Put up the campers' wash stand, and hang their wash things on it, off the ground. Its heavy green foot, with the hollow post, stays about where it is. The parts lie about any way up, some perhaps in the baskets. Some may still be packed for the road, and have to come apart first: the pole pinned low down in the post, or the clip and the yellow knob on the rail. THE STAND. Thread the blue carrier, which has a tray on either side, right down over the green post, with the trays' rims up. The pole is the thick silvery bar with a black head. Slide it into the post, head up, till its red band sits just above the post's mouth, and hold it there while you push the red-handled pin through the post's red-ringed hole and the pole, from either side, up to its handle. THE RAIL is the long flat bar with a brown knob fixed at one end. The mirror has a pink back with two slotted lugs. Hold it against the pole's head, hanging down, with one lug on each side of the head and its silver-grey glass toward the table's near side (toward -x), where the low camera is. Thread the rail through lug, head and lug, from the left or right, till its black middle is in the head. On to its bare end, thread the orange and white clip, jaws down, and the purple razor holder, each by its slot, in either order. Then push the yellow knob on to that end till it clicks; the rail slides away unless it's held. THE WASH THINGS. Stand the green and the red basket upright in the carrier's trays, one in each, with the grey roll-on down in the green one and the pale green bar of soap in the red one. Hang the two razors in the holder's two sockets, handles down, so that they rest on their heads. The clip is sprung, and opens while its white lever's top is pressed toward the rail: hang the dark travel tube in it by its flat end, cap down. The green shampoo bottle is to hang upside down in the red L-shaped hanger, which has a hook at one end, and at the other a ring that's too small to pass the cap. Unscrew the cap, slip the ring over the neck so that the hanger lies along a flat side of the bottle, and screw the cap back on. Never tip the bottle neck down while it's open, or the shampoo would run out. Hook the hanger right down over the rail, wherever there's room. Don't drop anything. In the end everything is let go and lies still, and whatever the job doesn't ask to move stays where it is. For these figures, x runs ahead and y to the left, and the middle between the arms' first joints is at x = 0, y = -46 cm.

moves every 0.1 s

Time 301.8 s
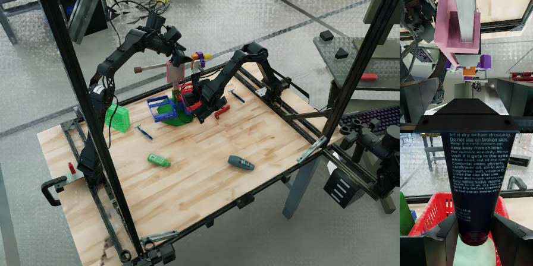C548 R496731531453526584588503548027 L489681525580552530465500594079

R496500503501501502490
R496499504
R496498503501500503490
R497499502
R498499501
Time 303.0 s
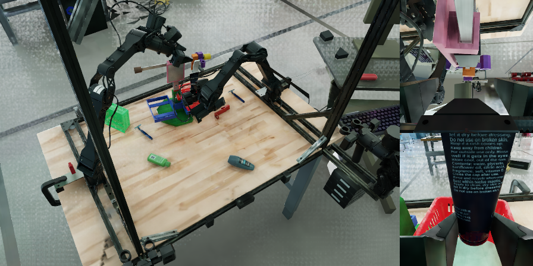C548 R494731532452523585588504548027 L490682526580552530465500594079

L511507504
L510506504
L508504503
L506504503
L503502502
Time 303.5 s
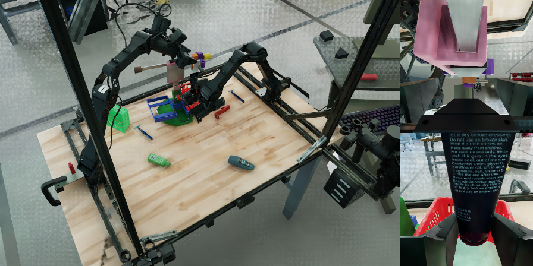C548 R494731532452523585588504548027 L494685527580552530465500594079

L503502502
L504501501
L504503502
L504503502
L504502502
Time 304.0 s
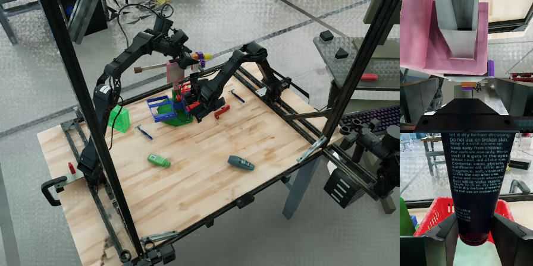C548 R494731532452523585588504548027 L496686528580552530465500594079

L502501500500500500460
L501500500500500500460
L501500500499500500460
L500499500500500500460
L500501500500500500463
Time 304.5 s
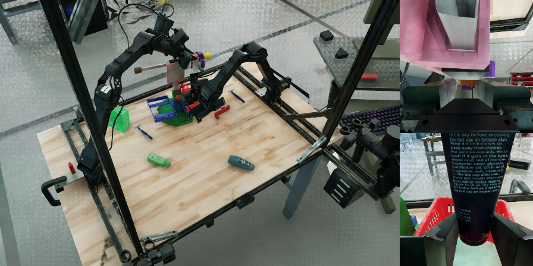C548 R494731532452523585588504548027 L497686528580552530465500594027

L500502500500500500474
L500502500499500501474
L500502500499500501474
hold
hold
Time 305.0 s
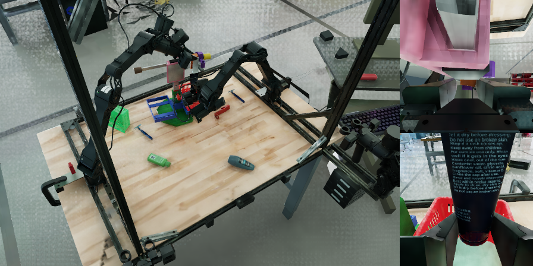C548 R494731532452523585588504548027 L497686528580552530465500594027

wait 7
R500499501500500501490
R499498502
R499495502500500502490
R499492501
R500490501
R500489501
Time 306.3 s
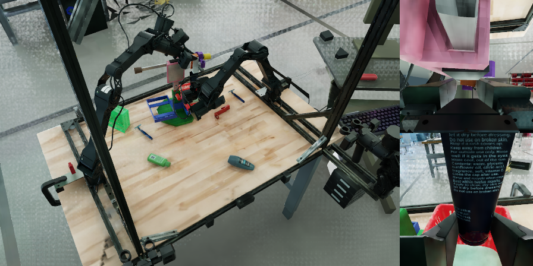C548 R493728533452522585587506548027 L497686528580552530465500594027

R501490501
R501491502
R500493502
R499494502
R500497502
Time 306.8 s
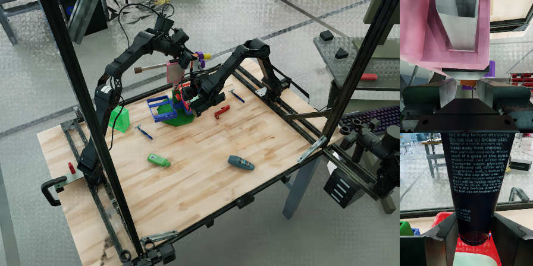C548 R493724533452522585587506548027 L497686528580552530465500594027

hold
hold
hold
hold
L500500500500500500540
L499500500500500500540
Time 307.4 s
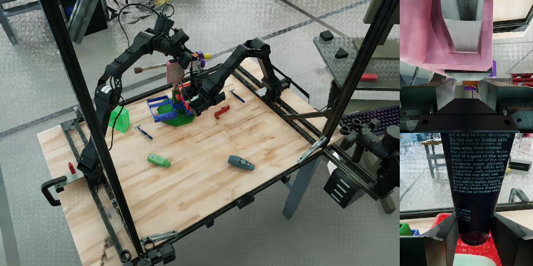C548 R493724534452522585587506548027 L497686528580552530465501594042

L499500500500500500534
L500497500501500499514
L500496500
L500496500
L500496500
